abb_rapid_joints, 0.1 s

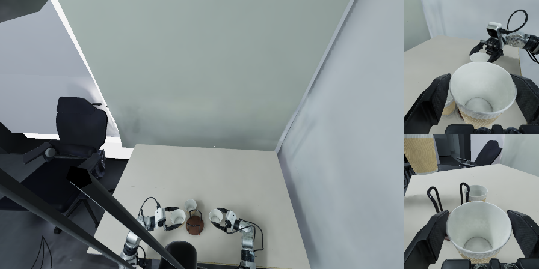R joints -24 -37 -10 5 29 15 71, 307 -128 137, 41 90 -14, 91 -41 -1, 71. L joints -33 44 15 -31 -45 56 -54, 261 56 230, 32 -93 -18, -95 -32 -1, 71. Camera -46 -65 1106, 71 3 -71, 5 -100 1
T_ROB_R: MoveAbsJ [-23.5,-37.2,-9.7,5.3,28.7,15.0,71.4], vmax, fine, tool0;
T_ROB_R: g_MoveTo 71.0;
T_ROB_L: MoveAbsJ [-32.6,44.5,14.9,-30.9,-45.2,56.5,-53.7], vmax, fine, tool0;
T_ROB_L: g_MoveTo 71.1;

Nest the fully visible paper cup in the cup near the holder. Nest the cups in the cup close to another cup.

T_ROB_R: MoveAbsJ [-23.8,-36.9,-9.2,5.1,28.7,14.8,71.6], vmax, fine, tool0;
T_ROB_R: g_MoveTo 68.6;
T_ROB_L: MoveAbsJ [-42.2,41.9,6.6,-25.3,-44.4,57.4,-52.4], vmax, fine, tool0;
T_ROB_L: g_MoveTo 69.2;
